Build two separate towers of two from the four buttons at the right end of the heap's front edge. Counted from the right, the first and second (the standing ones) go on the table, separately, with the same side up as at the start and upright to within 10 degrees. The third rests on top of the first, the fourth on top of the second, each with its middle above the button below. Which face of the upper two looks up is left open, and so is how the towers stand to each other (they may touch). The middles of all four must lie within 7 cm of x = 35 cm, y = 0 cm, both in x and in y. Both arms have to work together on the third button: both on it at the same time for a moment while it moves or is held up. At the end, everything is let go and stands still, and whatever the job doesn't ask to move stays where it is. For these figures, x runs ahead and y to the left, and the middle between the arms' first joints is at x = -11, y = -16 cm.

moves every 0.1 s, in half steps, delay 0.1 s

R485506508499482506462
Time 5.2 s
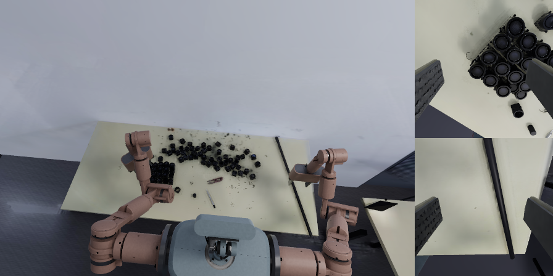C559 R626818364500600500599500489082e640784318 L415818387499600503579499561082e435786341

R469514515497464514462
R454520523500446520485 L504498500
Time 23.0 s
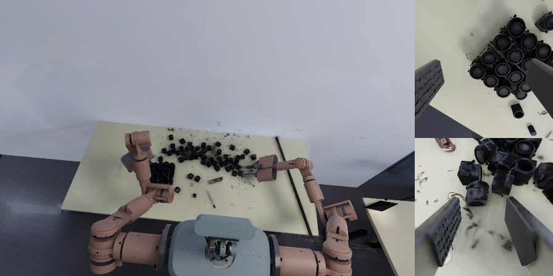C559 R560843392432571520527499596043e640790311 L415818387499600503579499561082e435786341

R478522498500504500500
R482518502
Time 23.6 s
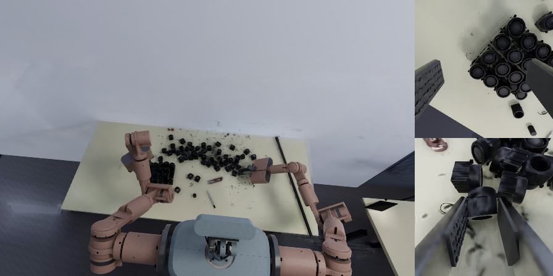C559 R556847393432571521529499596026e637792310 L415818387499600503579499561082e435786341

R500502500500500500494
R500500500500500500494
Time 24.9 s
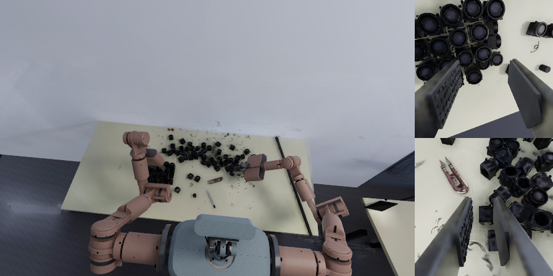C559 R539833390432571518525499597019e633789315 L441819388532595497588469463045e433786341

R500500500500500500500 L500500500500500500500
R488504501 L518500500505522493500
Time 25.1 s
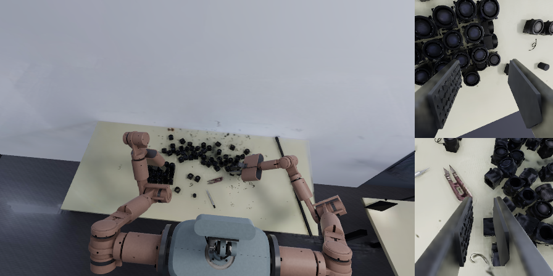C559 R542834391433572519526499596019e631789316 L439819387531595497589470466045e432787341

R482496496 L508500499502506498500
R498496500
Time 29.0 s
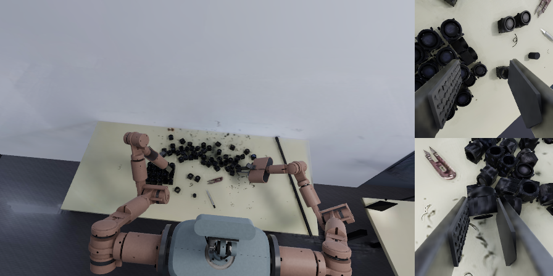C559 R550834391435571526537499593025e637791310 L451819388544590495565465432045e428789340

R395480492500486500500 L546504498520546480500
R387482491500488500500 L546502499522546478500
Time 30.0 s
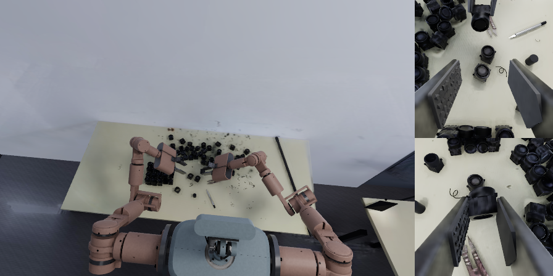C559 R497829387430571512517500599025e600785324 L474823388567574491492494400045e419795335

R461492496 L524510498507510493500
R488496499 L506504499e488502499
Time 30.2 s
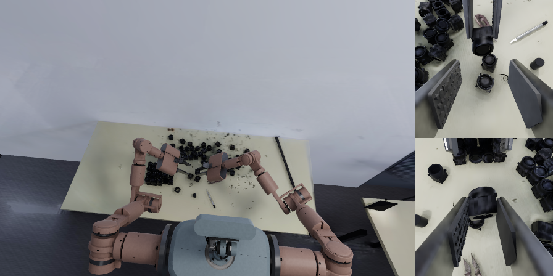C559 R490827386429570510514500599025e594784325 L478824388570571490486500401045e419796334

Le486500501
hold
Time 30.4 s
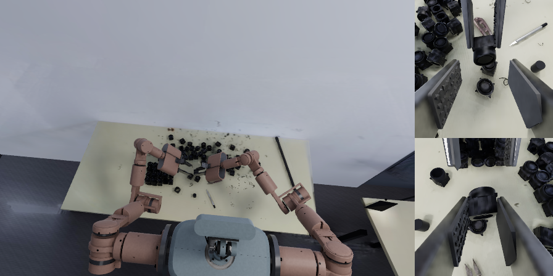C559 R490828386430570510514500599025e594783325 L479824388570571489485500401045e419796334

hold
hold
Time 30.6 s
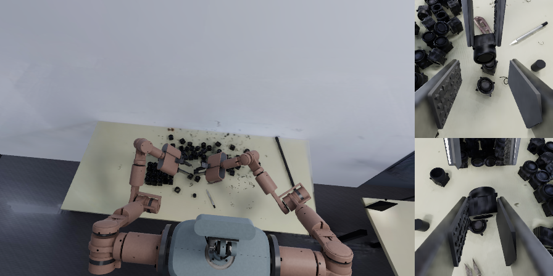C559 R490828386430570510514500599025e594783325 L479824388570571489485500401045e418796334

hold
L512512499
L524524498
L524526496
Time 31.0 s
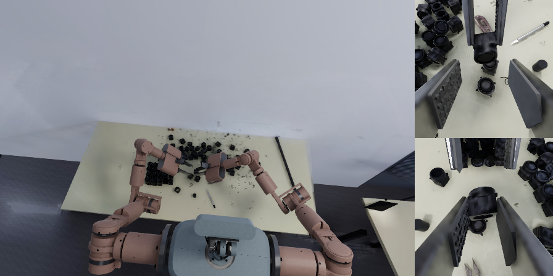C559 R490828386430570510514500599025e594783325 L481827388570571490486500401045e419797333

L520520496
L518516496e491506495
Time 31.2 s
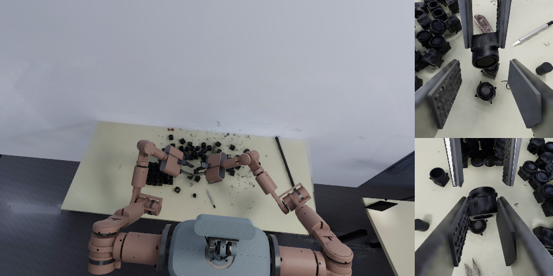C559 R490828386430570510514500599025e594783325 L483829388570571490486500401045e419798332

L518516496e487506495
L508512497500500500473
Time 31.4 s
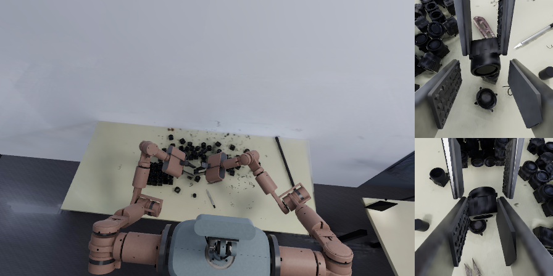C559 R490828386430570510514500599025e594783325 L485830387570571490485500401045e419798332

L500504498500500500473
L500500500500500500490
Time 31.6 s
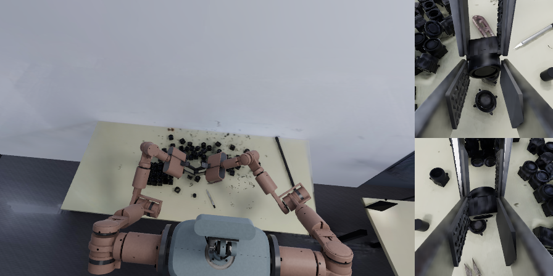C559 R490828386430570510514500599025e594783325 L486831387570571489485500401025e419798331

L500500500500500500494
L500500500500500500494
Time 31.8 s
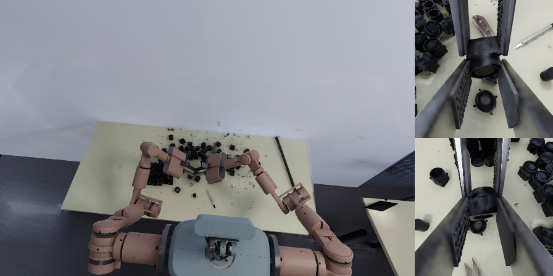C559 R490828386430570510514500599025e594783325 L486831387570571489485500401025e419798331

L500500500500500500494
L500500500500500500504
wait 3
R500498500500500500519
R502498500500500500519
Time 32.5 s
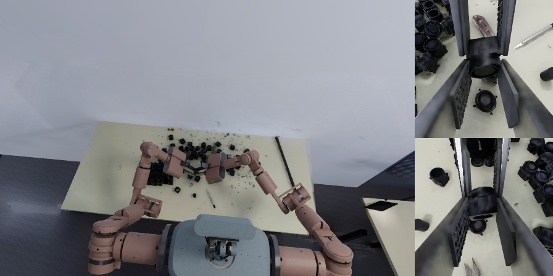C559 R490828386430570511514499599036e594783325 L486831387570571489485500401025e419798331

R520482496500500500507
R536464494
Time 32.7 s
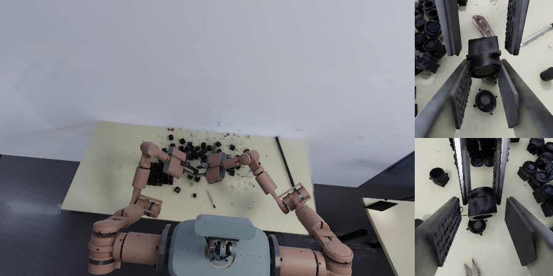C559 R491826386430570510514500599043e595783326 L486831387570571489485500401025e419798331

R550470495498508496500 Le484500504
R558478496493516493500 Le482500504
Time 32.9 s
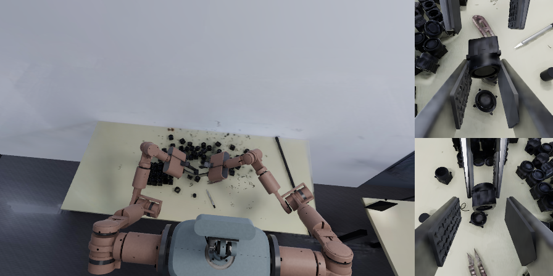C559 R496822385430571511517501599043e599784326 L486831387570571489485500401025e418798331

R554492499488534485500 L490514501
R550506501484552479500 L486524501
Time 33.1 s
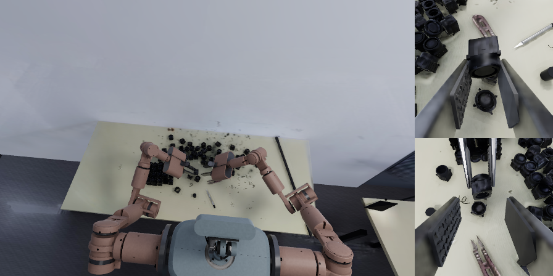C559 R503822385436575516531506595043e602784326 L485832387570571489485500401025e416799331

R548512501488556481500 L484528500
R546514501490556483500 L482528500
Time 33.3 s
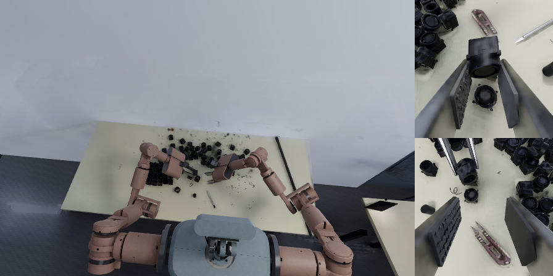C559 R508822386446580525551507585043e602785325 L483835387570571489485500401025e415799330

R548518499490558485500 L490516501
R546518499493558487500 L498504500
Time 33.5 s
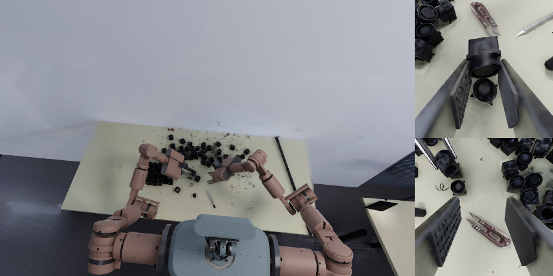C559 R512824386455584531566508575043e601785324 L482837387570571489485500401025e415799330

R546518499497560488500
R544516498499560490500
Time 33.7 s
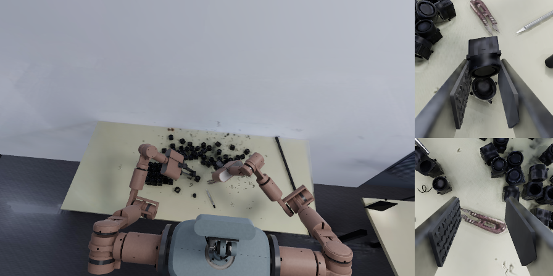C559 R519827386470587540585506552043e597787322 L482837387570571489485500401025e414800330

R544518498503562492500
R542520500507562493500
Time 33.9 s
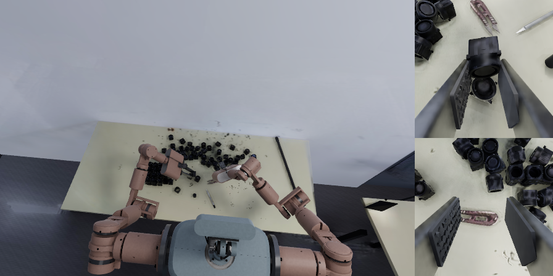C559 R524829386483587546595503530043e593789319 L482837387570571489485500401025e414800330

R538520496508558495500e464508479
R534520497510556497500e466504483
